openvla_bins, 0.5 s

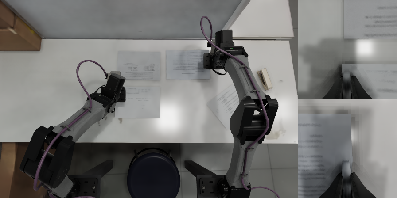R 289 -170 900, 1 -7 100, 100 1 -1, 8. L -151 -41 877, 0 -26 97, 100 1 1, 8. Camera 871, 0 -19 -98

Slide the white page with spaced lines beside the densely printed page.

137 130 107 128 126 118 115 127 127 111 126 128 129 246
